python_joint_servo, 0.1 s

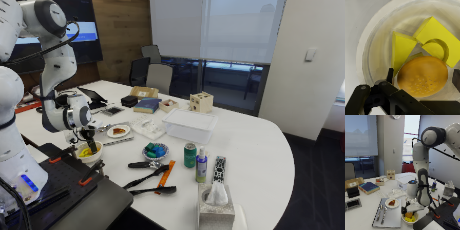R joints 31 48 -7 -143 -21 193 67, 341 176 28, 1 0 -100, 37 93 0, 84. Camera -61 -624 649, 75 48 -46, 52 -85 -2
arm.servo_j([0.544, 0.836, -0.126, -2.498, -0.360, 3.362, 1.177])
arm.gripper.move(0.084)

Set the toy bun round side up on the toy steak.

arm.servo_j([0.544, 0.836, -0.126, -2.498, -0.359, 3.362, 1.174])
arm.gripper.move(0.080)
